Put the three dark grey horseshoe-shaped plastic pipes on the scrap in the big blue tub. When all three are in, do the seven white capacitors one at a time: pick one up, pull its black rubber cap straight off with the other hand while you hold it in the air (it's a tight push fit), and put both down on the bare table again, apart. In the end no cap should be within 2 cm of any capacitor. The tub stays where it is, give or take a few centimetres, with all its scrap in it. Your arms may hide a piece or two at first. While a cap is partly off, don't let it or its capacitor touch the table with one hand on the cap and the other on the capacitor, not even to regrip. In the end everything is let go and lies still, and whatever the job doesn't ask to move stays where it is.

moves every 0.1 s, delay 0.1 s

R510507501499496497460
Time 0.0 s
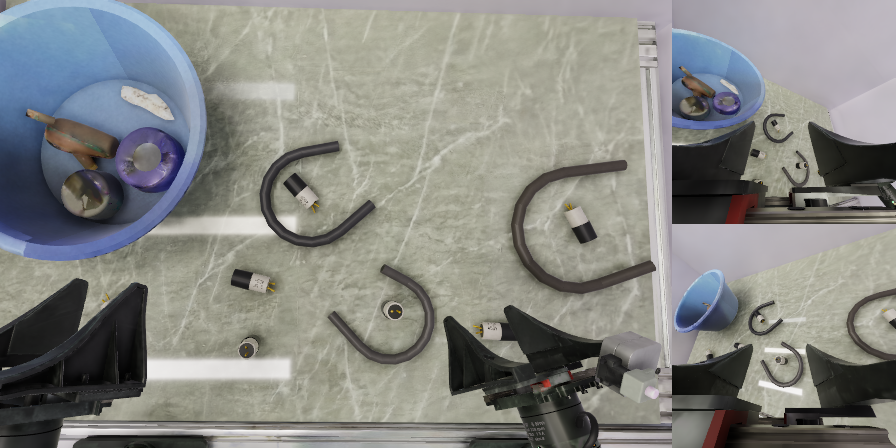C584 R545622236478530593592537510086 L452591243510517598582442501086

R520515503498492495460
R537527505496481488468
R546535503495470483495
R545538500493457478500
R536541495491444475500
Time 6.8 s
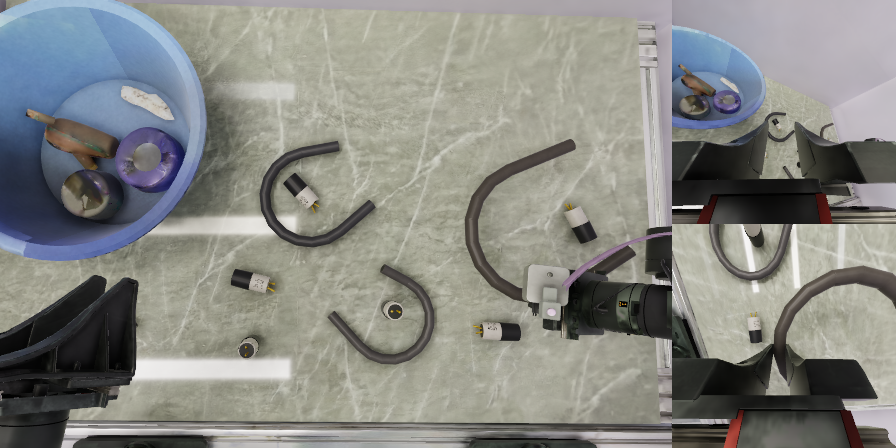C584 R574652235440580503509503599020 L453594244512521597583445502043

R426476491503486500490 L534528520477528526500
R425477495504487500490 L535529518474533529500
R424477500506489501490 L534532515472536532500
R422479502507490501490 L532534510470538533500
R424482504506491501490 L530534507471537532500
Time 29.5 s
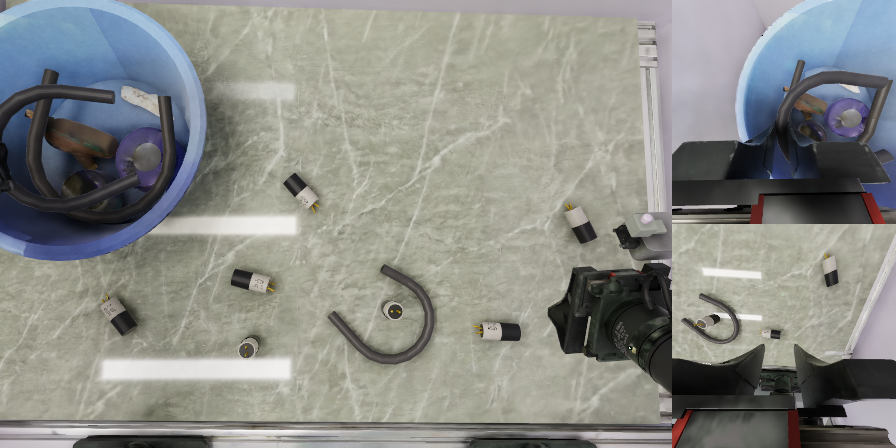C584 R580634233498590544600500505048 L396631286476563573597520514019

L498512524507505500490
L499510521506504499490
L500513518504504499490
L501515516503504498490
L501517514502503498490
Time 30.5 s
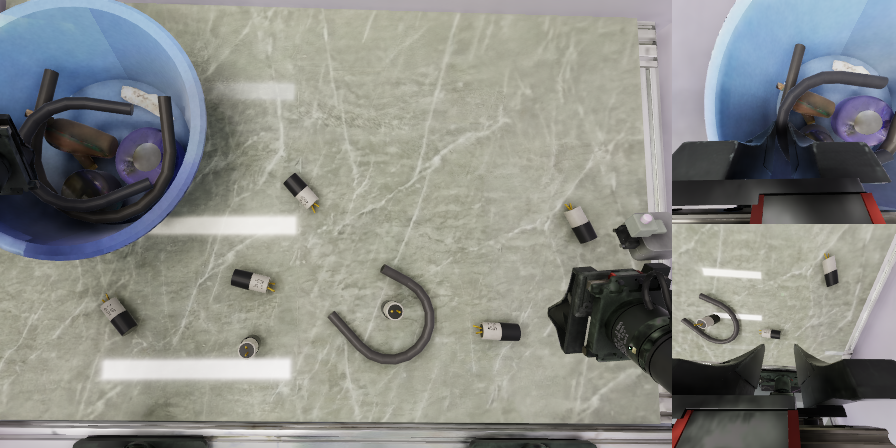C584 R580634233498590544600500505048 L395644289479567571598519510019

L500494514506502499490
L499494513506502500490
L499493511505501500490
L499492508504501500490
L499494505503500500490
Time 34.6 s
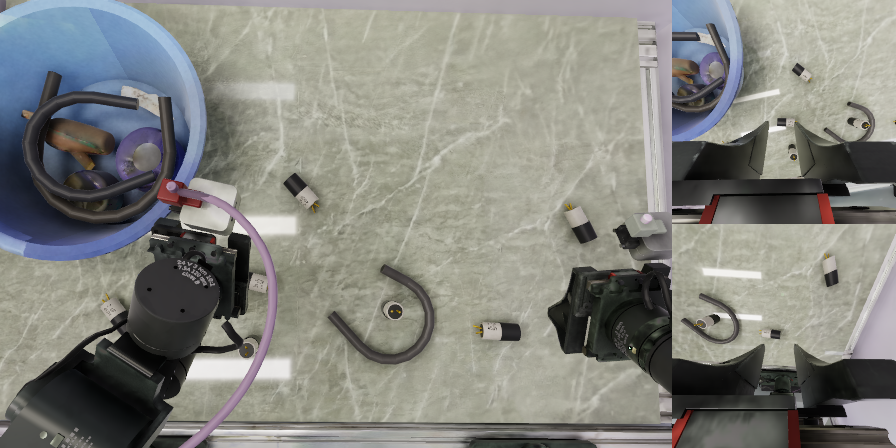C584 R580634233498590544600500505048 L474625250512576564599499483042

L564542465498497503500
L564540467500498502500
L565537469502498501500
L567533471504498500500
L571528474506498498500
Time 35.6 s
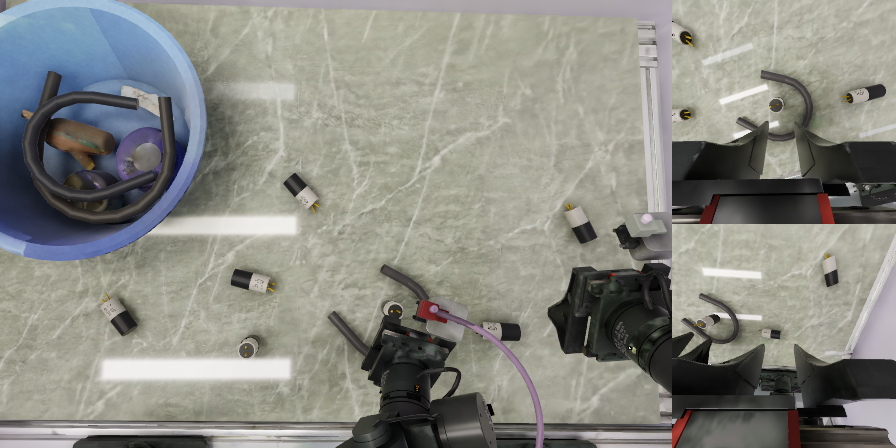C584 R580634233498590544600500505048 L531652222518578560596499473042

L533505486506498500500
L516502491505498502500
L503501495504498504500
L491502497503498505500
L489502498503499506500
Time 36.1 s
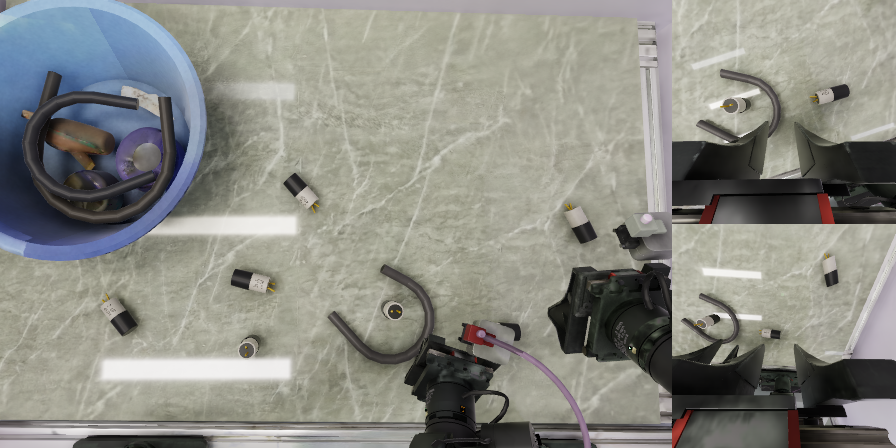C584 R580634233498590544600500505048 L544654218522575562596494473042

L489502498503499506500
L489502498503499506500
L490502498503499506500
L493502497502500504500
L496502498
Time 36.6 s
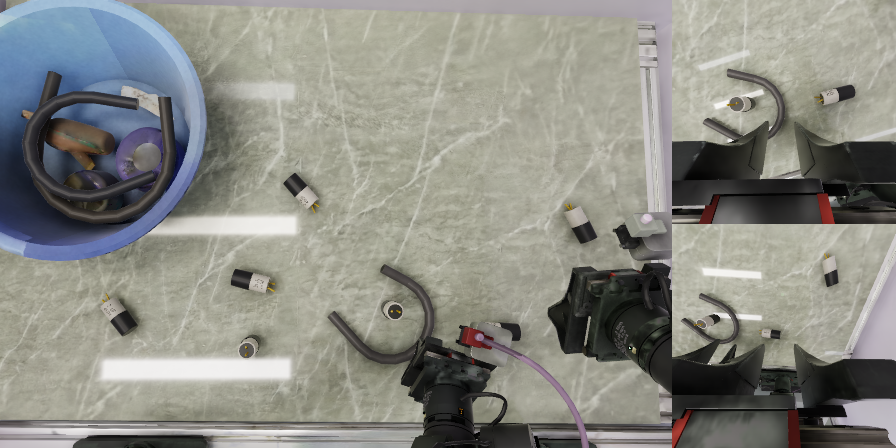C584 R580634233498590544600500505048 L542654218519574565597498474042

L498502499
L498502500
L498502500
L499502500
L499503500
L499503500
L499502500
hold
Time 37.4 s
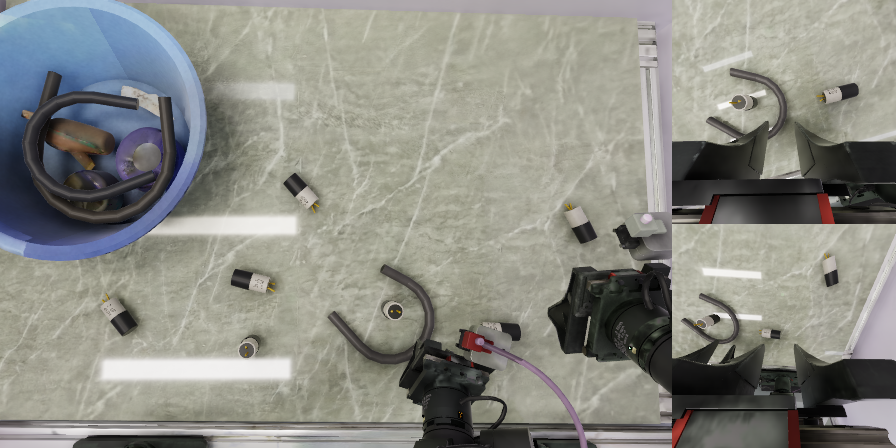C584 R580634233498590544600500505048 L541654217518574565597500474042

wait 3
L502507503
L503514505
L505521508
L508527510
L508527512
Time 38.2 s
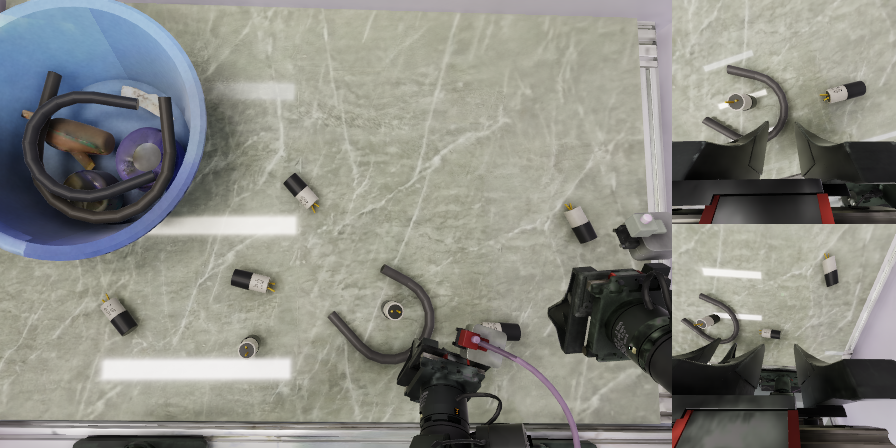C584 R580634233498590544600500505048 L541658217517574565597501474042

L508525514
L507519512
L508514510499501497500
L508508506499502497500
L507505504
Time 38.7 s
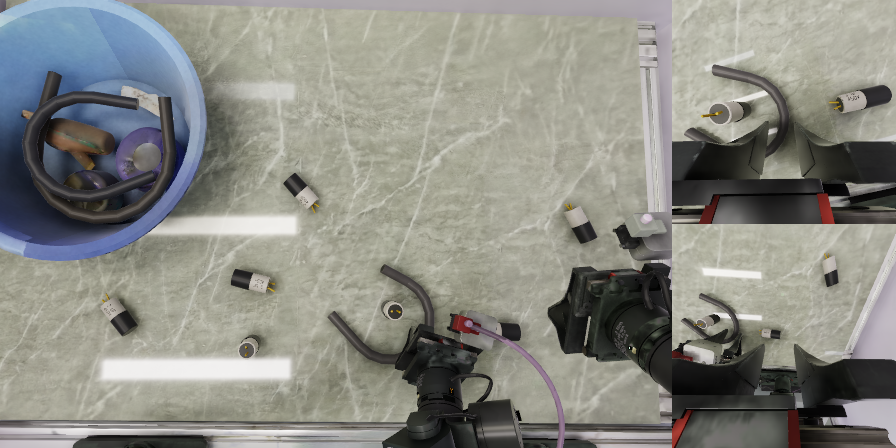C584 R580634233498590544600500505048 L542666221516574566597502475042

L505503503
L504502503
L503502503
L503502503
L502502502
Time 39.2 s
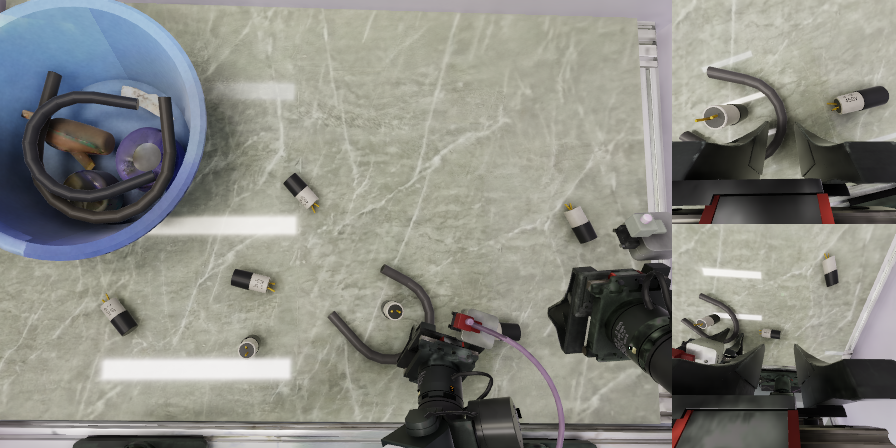C584 R580634233498590544600500505048 L543667221518574565596500474042

L502502501
L501502500
hold
hold
hold
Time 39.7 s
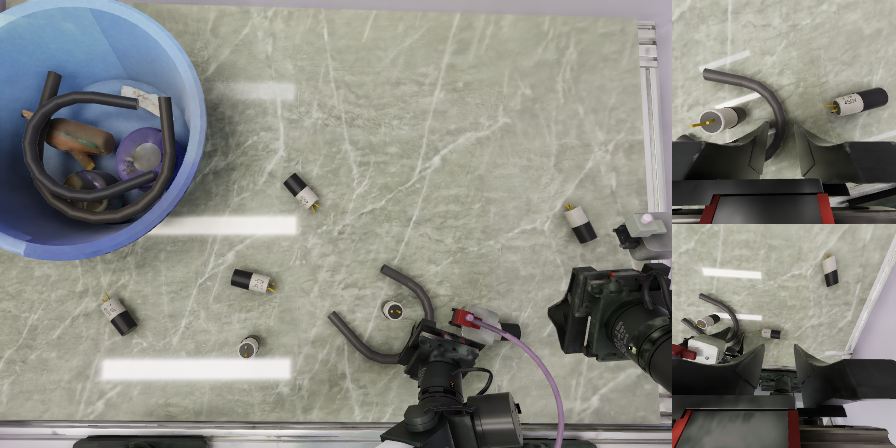C584 R580634233498590544600500505048 L544667222519574564596499473042

hold
R507500500500503500500 L499499500500499501460
R514500500500506500500 L500499500500499501460
R514499500500506500500 L500499500500499501471
R510500500500504500500 L500499499500500500486
R503500500 L500499500500500500486
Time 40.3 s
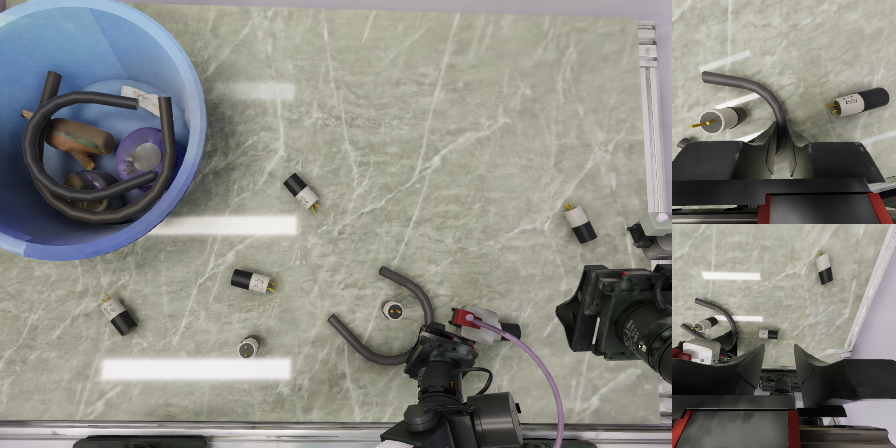C584 R582634233500590544600500501048 L544667222519574565596500473016

L500499500500500500486
L500486500
L500473500
L498453501
L499433502
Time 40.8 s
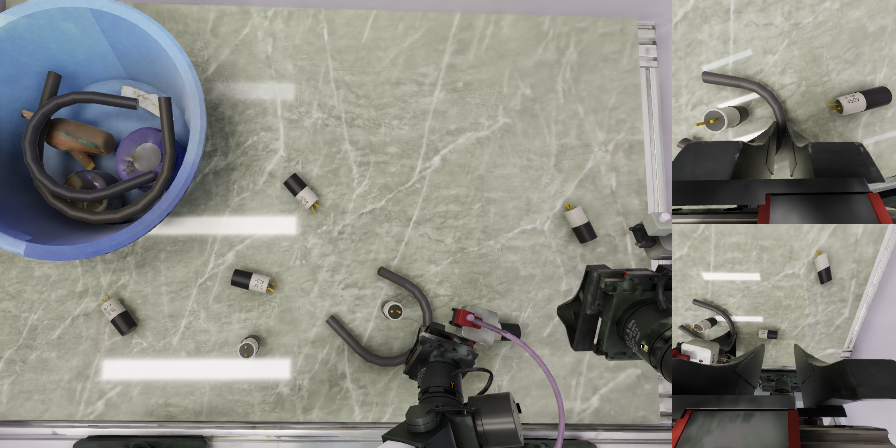C584 R583634233500590544600500500048 L543666222517575564596502473016

L486416509
L472402515501500497490
L452404526501500497490
L439413533
L429433536501501499490
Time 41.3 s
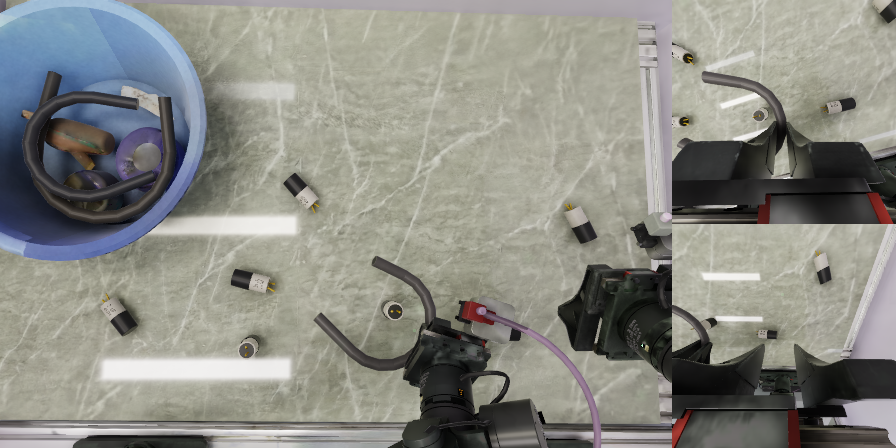C584 R583634233500590544600500500048 L537642227517575564597500475016

L423452535
L420469533500501503490
L423475534500500503490
L426478535501498502490
L427479536501497501490
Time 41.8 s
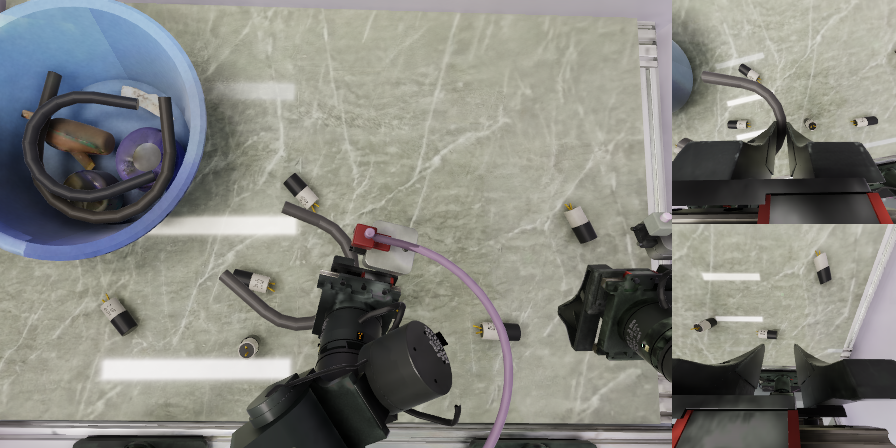C584 R583634233500590544600500500048 L507626245511575565598500482016

L427483537502496501490
L428485537503495501490
L429488538504495501490
L432488540506495500490
L434489543507495500490
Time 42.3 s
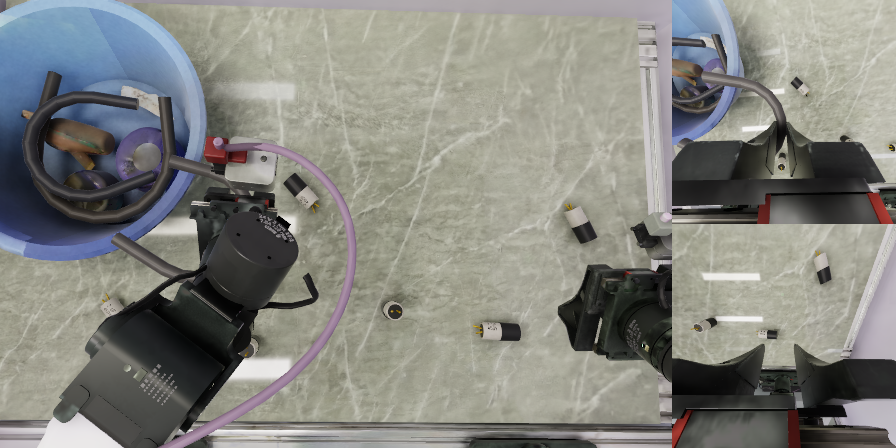C584 R583634233500590544600500500048 L476624262498577564600505497016

L435490545509495500490
L436494547510494501490
L436499549510494503490
L440508549509494504490
L444513548509494505490
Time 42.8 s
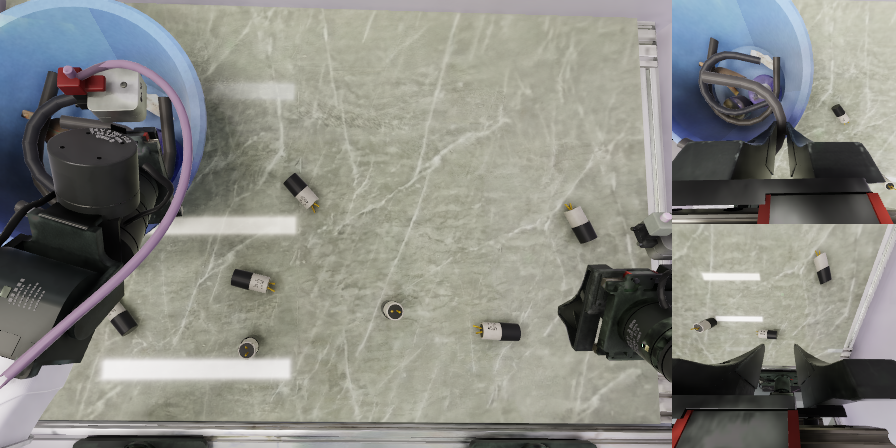C584 R583634233500590544600500500048 L447625278485574565599508514016

L453513545510494505490
L460512542512494506490
L472514534512495506490
L479517527511495506490
L488517518508496505490
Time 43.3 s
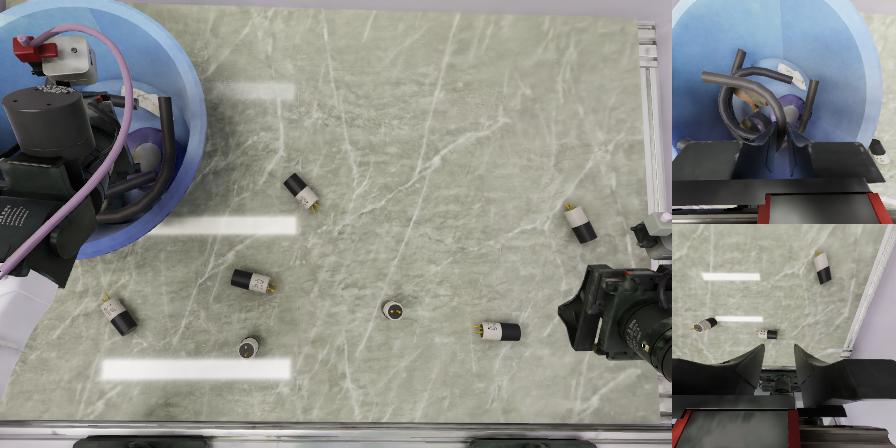C584 R583634233500590544600500500048 L430637290474572565596513524016

L493514514505498504490
L495512512503499503490
L496512510502500502490
L497513508501500502490
L497513508501500502490
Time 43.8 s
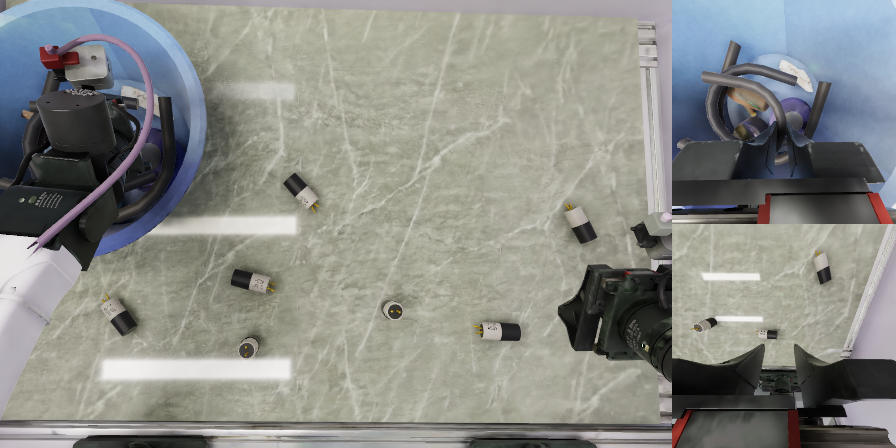C584 R583634233500590544600500500048 L429646292471573562595517526016

L497506507502500502490
L497500508504500502490
L497493508505500502490
L497491508506500502490
L497491508506500502490
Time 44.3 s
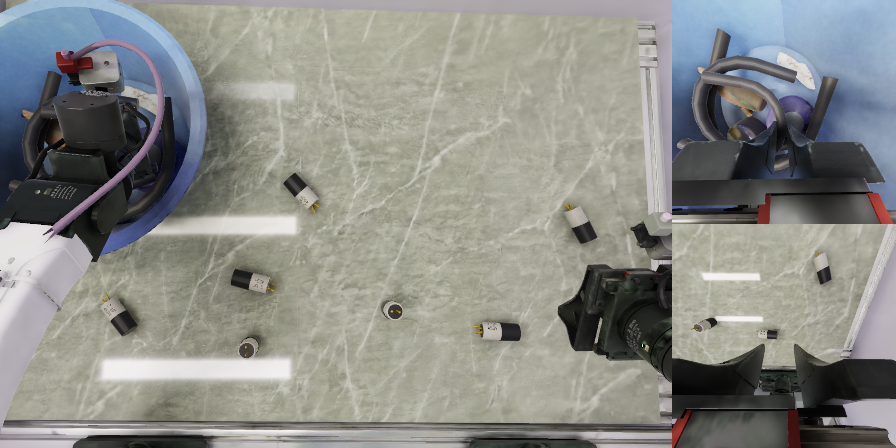C584 R583634233500590544600500500048 L429651292470575559595518525016

L497491508506500502490
L497492506505500501490
L498494504504500501490
L498495501
L499495500
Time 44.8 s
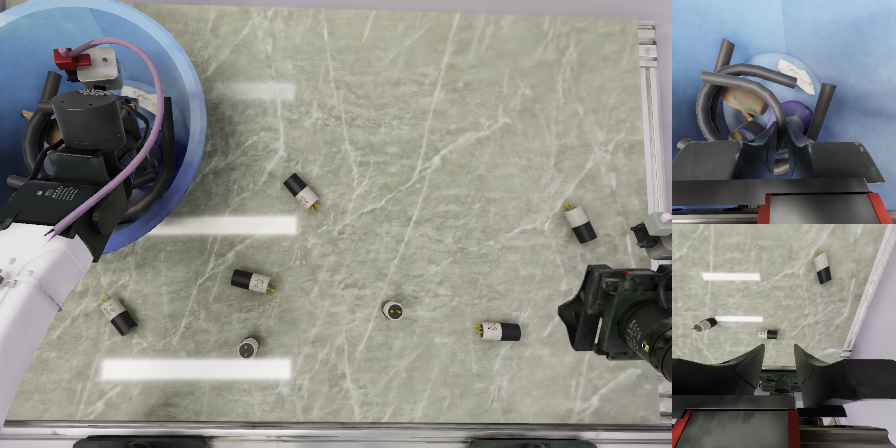C584 R583634233500590544600500500048 L429650294469572562595518525016

L499494500
L500493500
L500494500
L500494500
L500495500
L500497500
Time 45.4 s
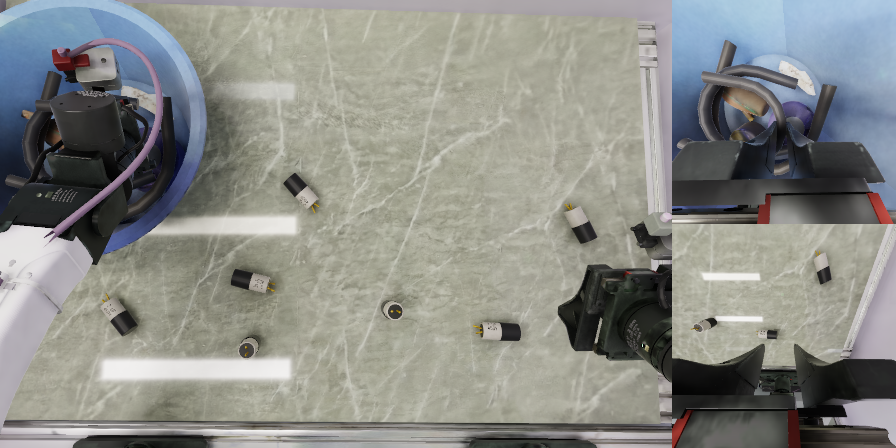C584 R583634233500590544600500500048 L428650294469571563595518526016

hold
hold
hold
R488504498499497500500 L500501500499500500528
R475508497498494500500 L500501500499500500528
R454516494496485499500 L500501500499500500525
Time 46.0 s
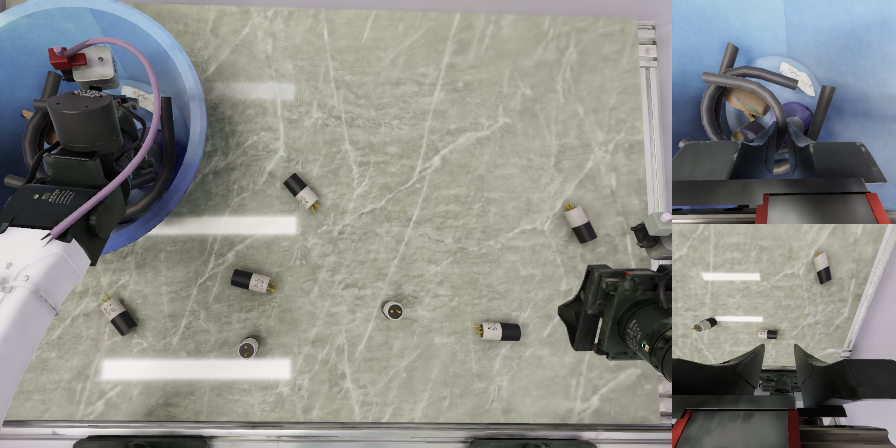C584 R582634233499590544600500501048 L428649294469571563595518526029

R438524492495479498500
R429529492493473497500 L502489496
R427531494493470497500 L504477493
R428529497494469497500 L508458485498502499500
R428527498495468497500 L512441480498505498500
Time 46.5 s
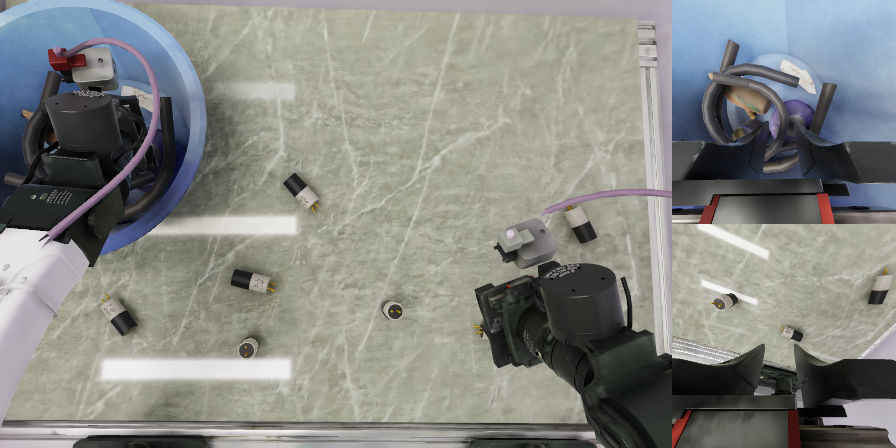C584 R559643228488594531593500537048 L428647293469572562595519526042

R431521500497471499500 L522442462494512496500
R433515503499474501500 L533455445488519494500
R442509504501481503500 L544480429482526493500
R451506503502486503500 L551499421478530493500
R467502503502492503500 L552515416476531493500
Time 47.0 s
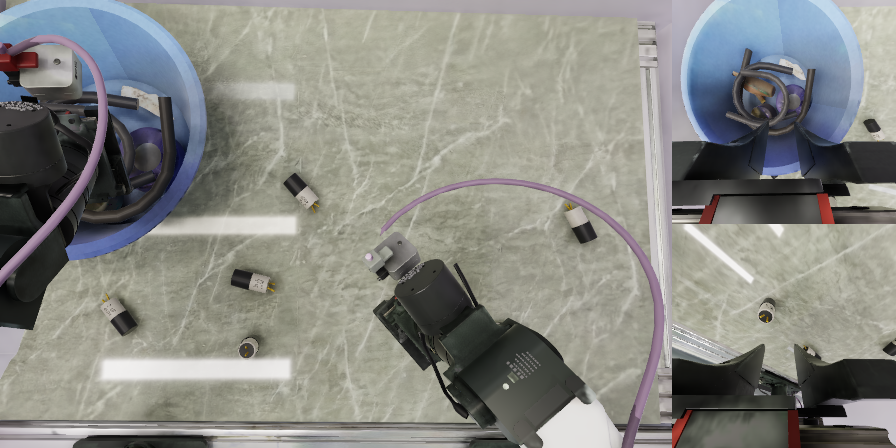C584 R538653226484597518575500566048 L433624280480573565598515513042

R479498504502495503500 L552524413474530493500
R487496505502498503500 L550524414476528493500
R490495505502498503500 L549521416478527493500
R490496505502499503500 L544518422480523494500
R490496505502499503500 L539514428482520494500
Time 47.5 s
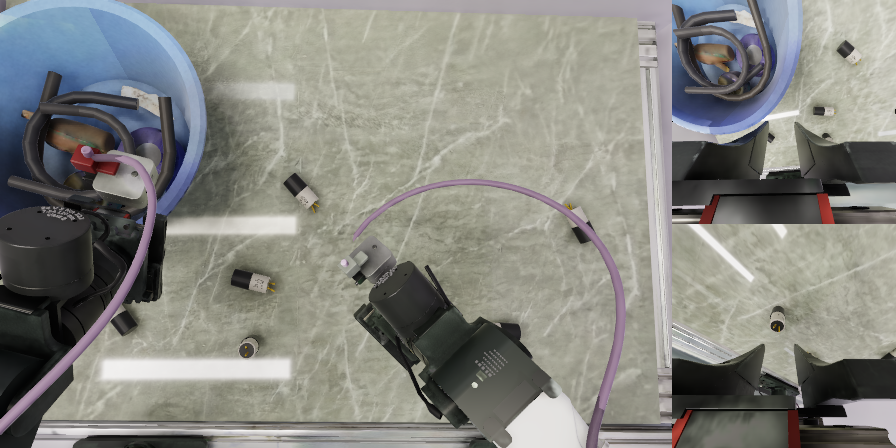C584 R534654227483597518572500569048 L448625252503585552597509479042

R491496504 L532513440484515496500
R494498502 L526512447485512497500
R496500500 L518512462487507498500
R498501499 L511513474489504498500
L506513482490501498500
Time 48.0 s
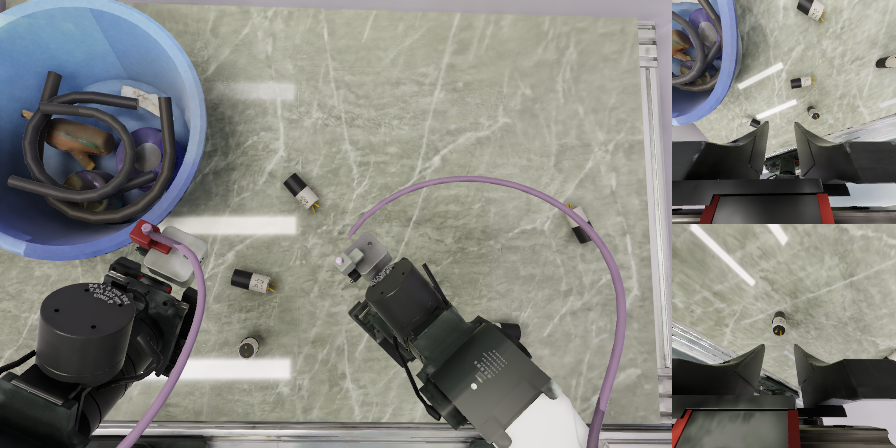C584 R531653228480596520572500570048 L456624236514589544592504462042

L506513486491501499500
L506512487492501499500
L506512488493501499500
L505511489493501499500
L504508492495501499500
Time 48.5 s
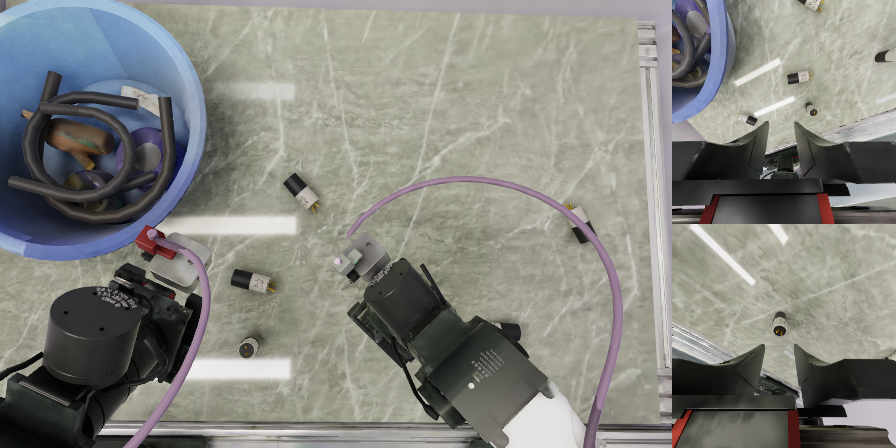C584 R531653228480596519571501570048 L457626233514591540592502462042

L502504497497501499500
L502503499
L501502500
hold
hold
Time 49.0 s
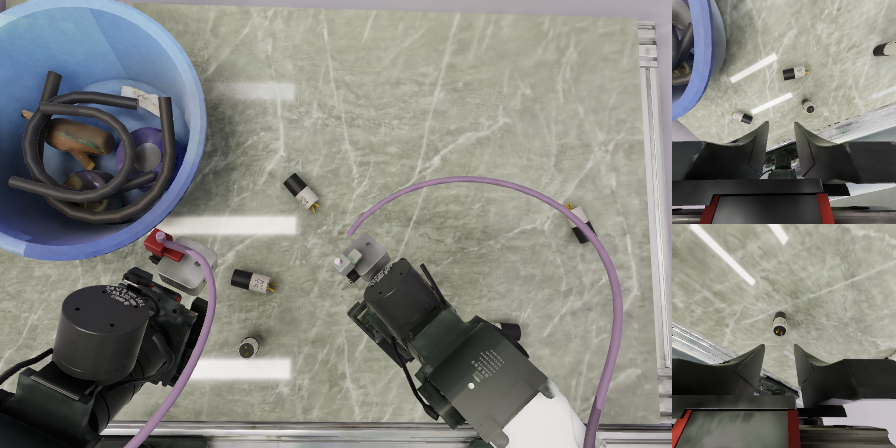C584 R531653228480596519571501570048 L458627232516592536592500461042

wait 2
R500506500
R499512501
R497520501
R498528500
R500533498498500498500
R502533497498500497500
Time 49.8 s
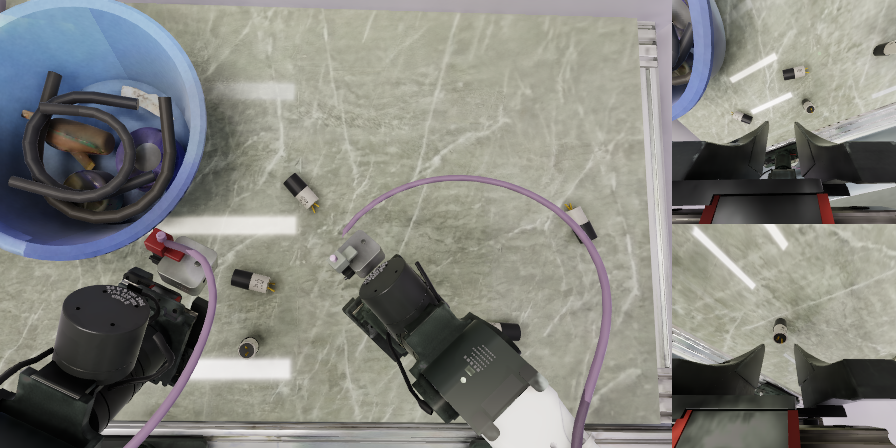C584 R529656230479595521571500570048 L458628232516592536592500461042

R502526498
R502521498
R504516497
R505513496
R506511495
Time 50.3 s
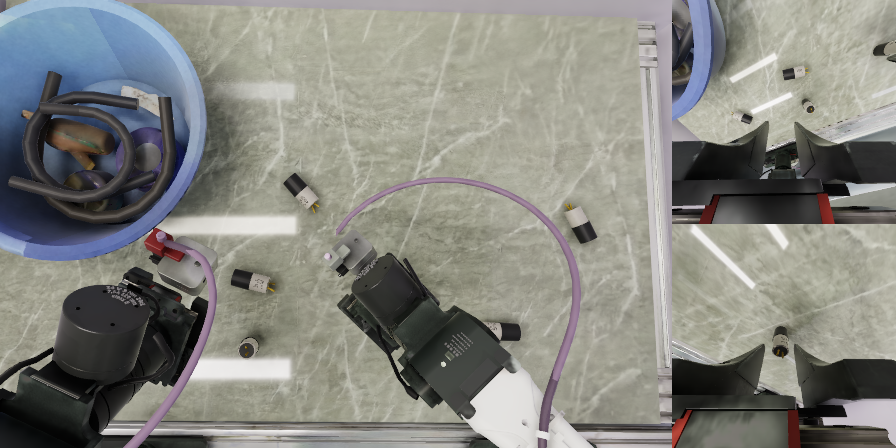C584 R528662230479595521571500571048 L458628232516592536592500461042

R507511494498501498500
R507511494498501498500
R508511493497501497500
R507508494498501497500
R504504497
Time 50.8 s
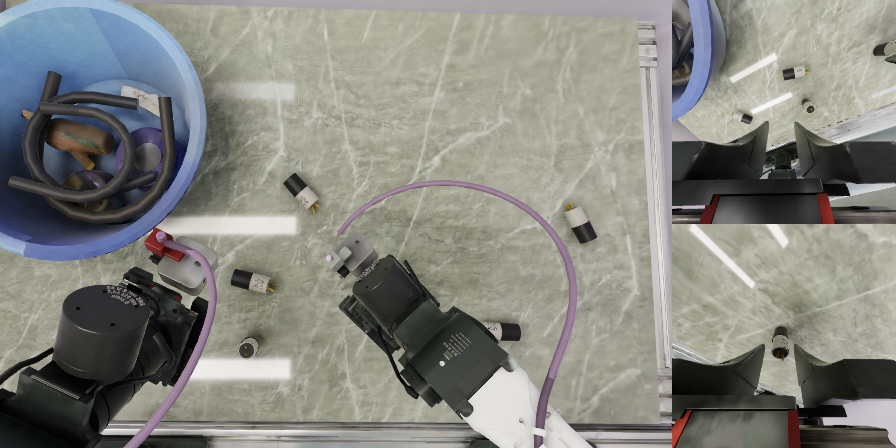C584 R529664230479596520571501571048 L458628232516592536592500461042

R503502498
R502501499
hold
hold
R501500499500500500460 L500500501500500500514
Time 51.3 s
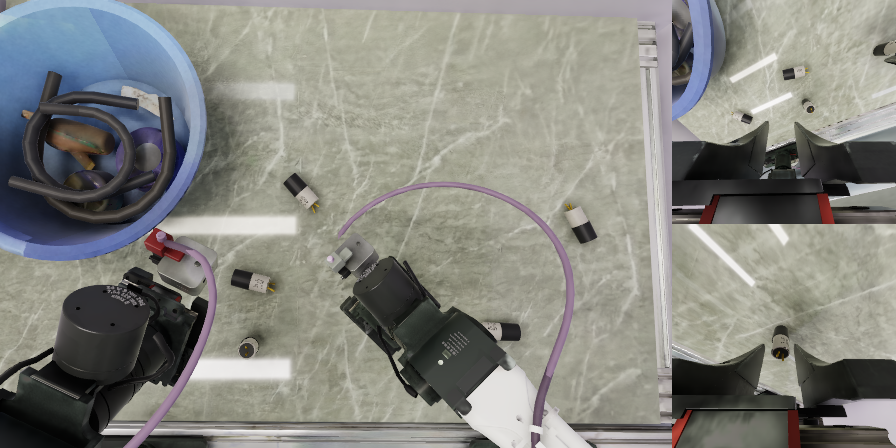C584 R529665229480596519571501570048 L458628232516592536592500461042

R501500499500500500460 L500500501500500500514
R501500500500500500464 L500500501500500500511
R500500500500500500475
R500500500500500500475 L512499499502503499500
R500500500500500500475 L525499497504506497500
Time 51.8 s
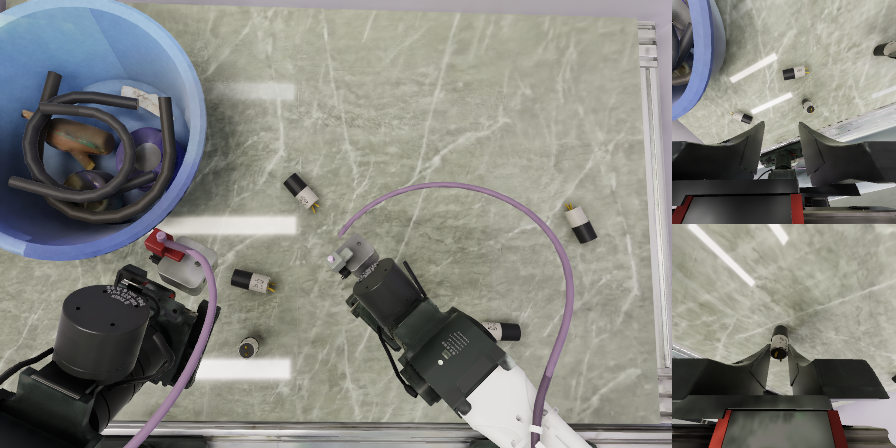C584 R529665229480596519571501570027 L458628231516592536592500461056

R501486499499500501490 L546495494509515493500
R501473499498500502490 L560492493514520488500
R492459499487504515490 L570489493519525483500
R481445502478508529490 L576486493522529478500
R468439506470513542490 L575492499523530477500
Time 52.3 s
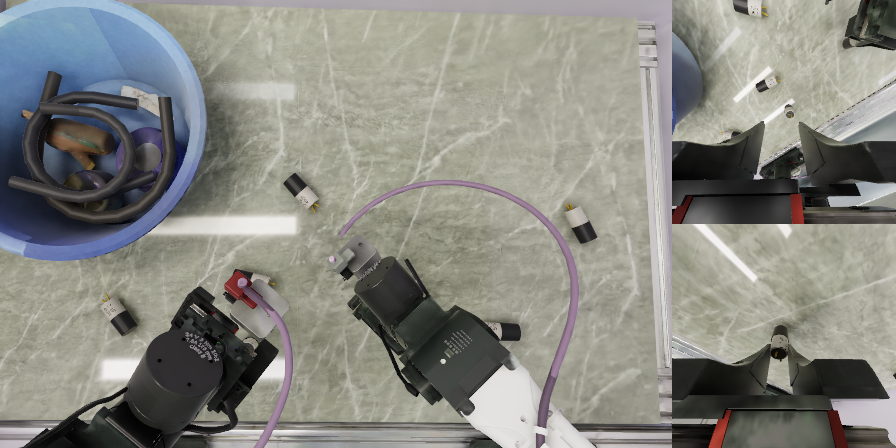C584 R529661228478597513572507569027 L475629226532587538579498438056

R461440504464514548490 L573498505523531476500
R455446497463511547490 L563505516518523481500
R452452493463508545490 L555507524514515484500
R456454493470506538490 L547505527511508488500
R461451498477505533490 L540507524508504491500
